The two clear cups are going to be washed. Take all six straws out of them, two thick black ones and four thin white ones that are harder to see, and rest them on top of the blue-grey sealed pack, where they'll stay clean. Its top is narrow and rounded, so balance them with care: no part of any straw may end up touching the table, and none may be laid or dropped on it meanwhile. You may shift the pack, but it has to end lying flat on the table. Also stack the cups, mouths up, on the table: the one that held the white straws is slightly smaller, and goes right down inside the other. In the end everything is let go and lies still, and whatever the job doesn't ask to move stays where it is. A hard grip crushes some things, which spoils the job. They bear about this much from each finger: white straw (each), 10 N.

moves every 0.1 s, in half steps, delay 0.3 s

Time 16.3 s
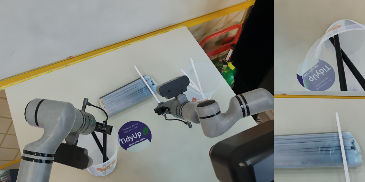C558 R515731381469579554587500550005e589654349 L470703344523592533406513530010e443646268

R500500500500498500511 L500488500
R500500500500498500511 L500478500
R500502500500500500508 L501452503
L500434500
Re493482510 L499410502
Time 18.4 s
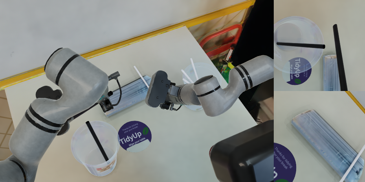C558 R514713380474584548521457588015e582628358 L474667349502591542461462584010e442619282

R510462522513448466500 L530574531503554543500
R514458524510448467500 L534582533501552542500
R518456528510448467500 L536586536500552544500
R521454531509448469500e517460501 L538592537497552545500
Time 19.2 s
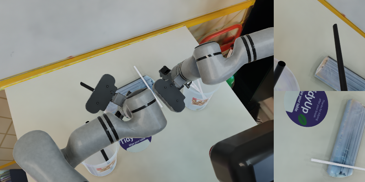C558 R517699385480589542427458554015e583610358 L483701362479584549554468578010e455632295

R527454532507446470500 L535562524493534530500
R535458535507446470500 L525542518495522520500
R539462540505446474500 L522528510497514512500
R548470544504448476500 L511512505499508506500
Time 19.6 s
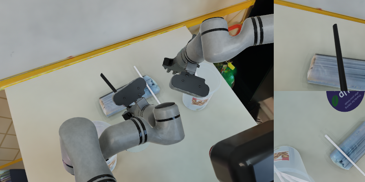C558 R521691391483591538403477512015e587604358 L488718368470580552581492558010e467638302

R557476550504452476500 L508504501
R551482543503462479500 L504500502
R543484537501470483500 L504500502
R531490525500480489500e514504502 L504500500
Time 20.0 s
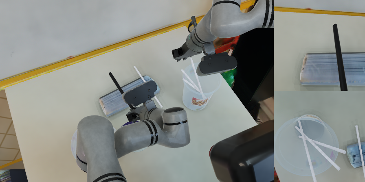C558 R529684398486592535406498466015e591601358 L491723370468579553586500551010e473640304

R522492519501490494500e512506503 L504500500
R515496511
R506498505
hold
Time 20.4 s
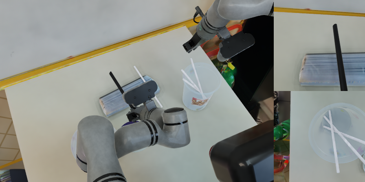C558 R536682404488594533417509445015e595601359 L491722370469579553586500551010e473640304

hold
R506512496 L499514502
R509526491502500501500 L499528502
R514544493 L501536498
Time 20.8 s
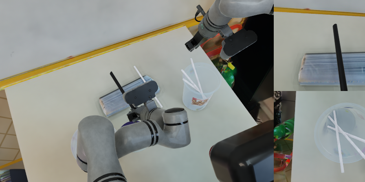C558 R538682405489594533418510444015e596602359 L491722370469579553586500551010e473640304

R514548498 L503532499
R512544497 L503528499
R506532496500498500500 L501520498
R503524503 L501512498
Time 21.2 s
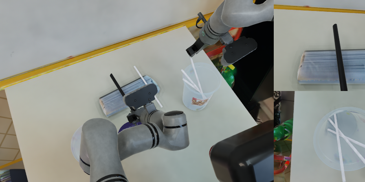C558 R539688404489593534418510444015e598604360 L491727371468578554586500551010e474643303

R499522506 L500506500
R499522506 L500506500
R500518504 L498506499
R500516504 L499504497
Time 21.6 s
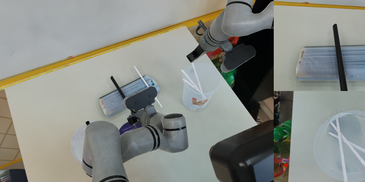C558 R540694404488593534418510443015e599607360 L491730371469578554586500551010e475645303

R500512504 L501504498
R500514504
R502514505
R503510503498502499492
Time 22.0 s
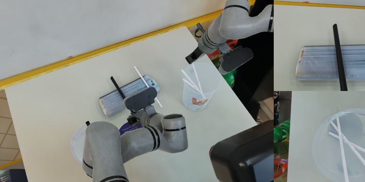C558 R540697405488593534418510443015e598609361 L491731371469578554586500551010e476645303

R501504503500502500492
R500500500500502500495
hold
hold
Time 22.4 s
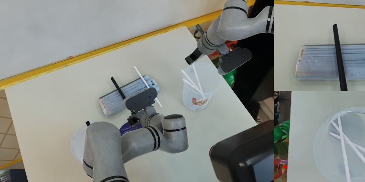C558 R540699406488593534418510443009e598610361 L491731371469578554586500551010e476645303

hold
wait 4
R500488500 L500500500500500500510
R500476500 L500500500500500500510
R499448502 L500500500500500500507
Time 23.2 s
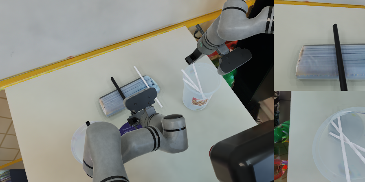C558 R540699406489593534418510444005e597610361 L491732371469579553586500551010e476645303

R500430500
R499404502
R501388503
R498382504502494501500 L501488498
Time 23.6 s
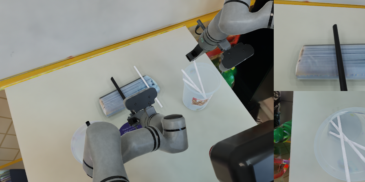C558 R540693405489594533418510444005e598606360 L491732371469579553586500551019e476645303

R499386502503490499500 L502476496
R500404500505480494500 L497462497502492495500
R496422498509468491500e498478490 L494454495503486488500
R495450496510454487500e506490496 L489450491506476481500
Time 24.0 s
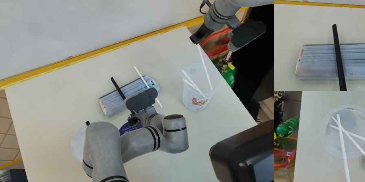C558 R540671405488594533420511441005e598597358 L492730370469579553586500550019e475644303

R499470497514446482500 L485448489509466475500
R493494490515440481500 L478460486509456469500
R486510487518436480500 L475468487512448464500
R484532482517436477500 L474476484512444459500
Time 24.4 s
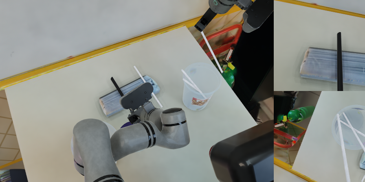C558 R539658404486593535441521422005e598592356 L492721368471580552578488561019e471641302

R481542478517436477500 L476480485512442459500
R476554476517436477500 L474480484511440461500
R474560475520436476500 L476480485509442460500
R471562472520436474500 L476480485509442460500
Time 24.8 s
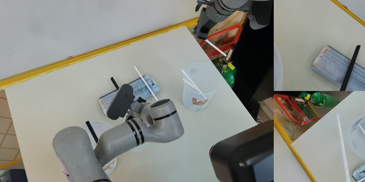C558 R535660401483590540487538408005e600593356 L488715366475583549542464583019e464642298

R472562470520436474500e488538512 L474480484508438462500
R470562469520436474500e484540512 L475478482507438464500
R472564470519436473500 L475476482506440463500
R470562469521436472500 L471474481506440463500
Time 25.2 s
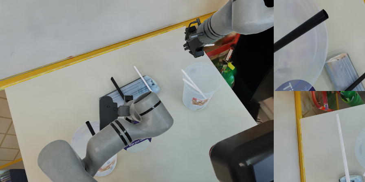C558 R529672395480588544537548421005e599597358 L484710363479586546490452587019e460645293

R469562471523438473500 L467472481505438465500
R466566467522438470500 L468470479504438467500
R464568468522438470500 L468468479504438467500
R460576467524436471500 L466466478504438467500
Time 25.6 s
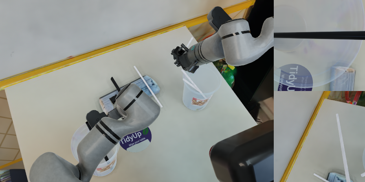C558 R524685390476585547577546455005e594604359 L478705360483589542440457568019e458648290

R462584468525438469500 L462464477502436466500
R461590465525440469500 L459462473501436468500
R460590467524442471500e456582487 L456460471501436470500
R467580470520452476500e469584486 L455456469500438471500
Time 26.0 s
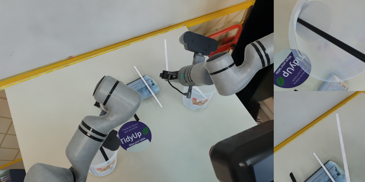C558 R518699385473582550595530502005e586611359 L472698356488592538408476530019e456648288

R479574473513464480500 L453454468499440473500
R484550482511474485500 L459460473497450477500e466462489
R486534487509482491500e496546489 L466464478497460481500e463456485
R492514494504490495500e511542496 L472470485500472489500
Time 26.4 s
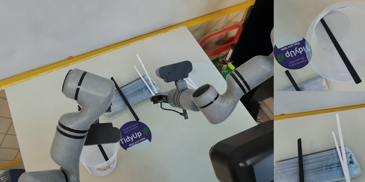C558 R511716380470579553591508541005e577624356 L463690350492594533402498482019e454646286

R503510497 L481478489501482494500
L492490494499492497500
L496496498e489486495
Le492488494
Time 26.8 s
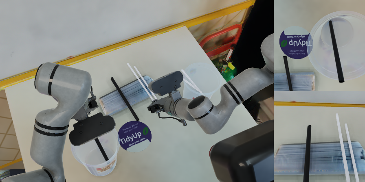C558 R509722378469579553586500551005e575631354 L457684347495595531410509458019e449641285

L497496501
hold
hold
hold
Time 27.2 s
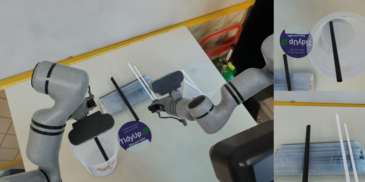C558 R509722378469579553586500551005e576632355 L456683346495595530412510454019e448639284

R501514498 L503510493
R501526498 L511522485
R502540496 L518546475
R499540497e513554486 L520556474e489528462
R502528496e518550488 L515544481e486512467
R506518496 L504534495
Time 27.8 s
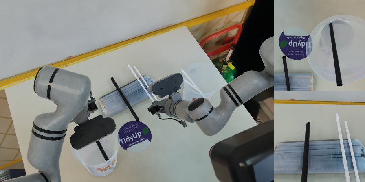C558 R509725378469579553586500551005e576635354 L457686344495595531411510455019e447641282

R503510499 L501534503
R500506500 L503534503
R501506498e510520493 L503526503
Re511522494 L503522503
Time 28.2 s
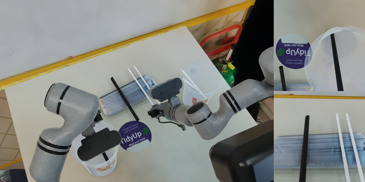C558 R509730378469579553586500551005e578642352 L460694341495595530411510455019e446645277

R504504500 L500518504
L500516504e498502495
L500516504
L498512504
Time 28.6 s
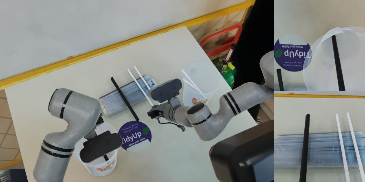C558 R509731377469579553586500551005e579644351 L460699342495595530411510455019e447648276

L498512504
Re506512496 L500514504
Re506512496 L502510501500500500489
R502502496 L502504501500500500489
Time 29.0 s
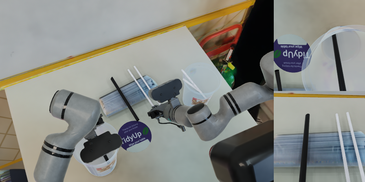C558 R509731377469579553586500551005e579645351 L460702343495595530411510455019e447648275

L502500501500500500493
hold
hold
hold
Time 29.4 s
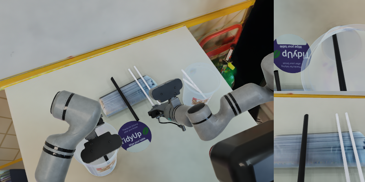C558 R509731378469579553586500550005e580646351 L460703343495595530411510455010e447649275

hold
hold
hold
hold
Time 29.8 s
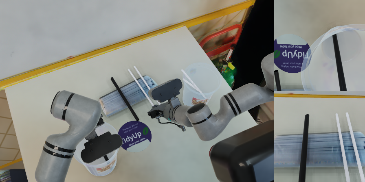C558 R509731377469579553586500551005e580646351 L460703343495595530411510455010e447649275

R500500500500500500511 L500488500
R500500500500500500511 L500476500
R500500500500500500508 L499450502
L500432500
L499406502
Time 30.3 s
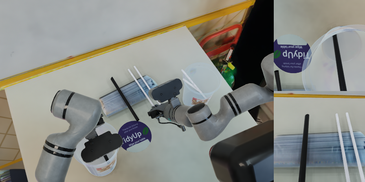C558 R509731377469579553586500551011e580646351 L460702343495595530412510454010e447648276

L497390501
R501490498 L498380504e482400525
R502478496 L500378504501504503500e484390517
R504462500496506505500 L500384511503516508500
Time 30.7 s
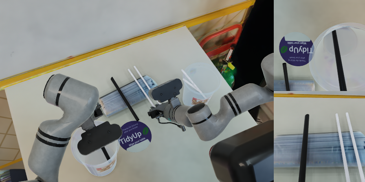C558 R509731377469579553586500551015e580646351 L460687343495595530412510454010e446639280

R505452502494512508500 L502398514503526512500
R508446506488522512500 L508422521503538517500
R509444504482528516500 L515438526504548521500e507428503
R512448512477538522500 L518466528503554528500e505442498
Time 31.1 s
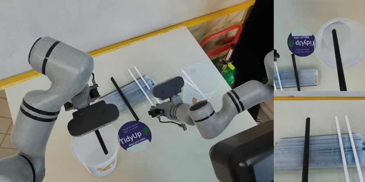C558 R509727376468579552587502550015e581644352 L460667344495595530409508459010e444622285

R515458515472544527500 L517480532504560530500
R519466517469550525500 L520504529501562531500
R517468516467552525500 L521518527501562531500
R515466515467554525500 L524532524499562532500
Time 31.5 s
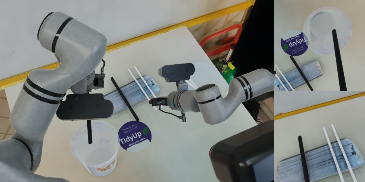C558 R511715377468582547594522525015e586640355 L463655349490593534401490498010e446609287

R518468514467554525500 L522538523498560534500
R518468514466554522500 L522540523496560533500e505508509
R520468518467554520500 L522538523496560533500e507508510
R521464521468554518500 L522536523495558535500
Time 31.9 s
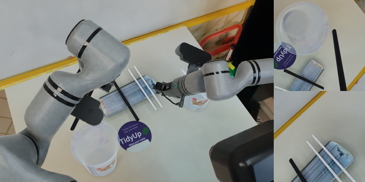C558 R513707380468586539589541482015e591640356 L467659355485590540415467542010e448610289

R526462520466556518500 L524538524494558537500
R531456523467556516500 L524538524494560537500
R534454526467556516500 L524538524494560539500
R533452528467556514500 L523548521492558538500
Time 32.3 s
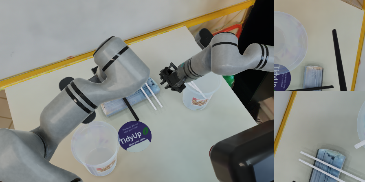C558 R517700383468590530566544439015e594639357 L471667359480587544453452574010e450612292

R535452529468556512500 L526556520492556538500
R532454525469556510500 L525572513491556540500
R531460525470554508500 L526584510490556542500
R522468519475544506500 L524600504487554543500
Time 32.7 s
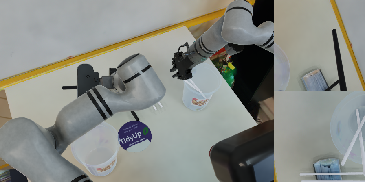C558 R523691388469593521529530409015e596635359 L475676364475584549503450587010e453615295

R517474516480536504500 L523612502487554543500
R509482509485524504500 L524616500486552540500
R506486507490516502500 L524614500485550539500
R503492503496510500500 L522594501487542534500
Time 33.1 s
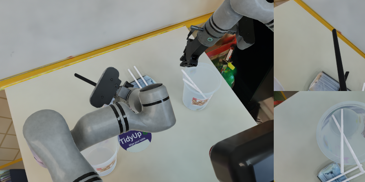C558 R529684393470594513493511401015e596630360 L479695366470579554552466579010e458622299

R497494501 L521578498490534528500
L513554499494524519500
L513538499495516511500e512544492
L504518500498506505500e502534490
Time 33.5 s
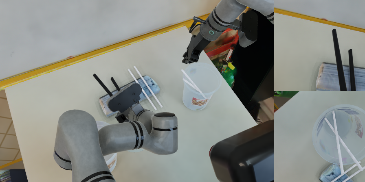C558 R531682394470595510483505402015e595628360 L482716366466575557580492559010e465632302

L501510494
hold
hold
hold
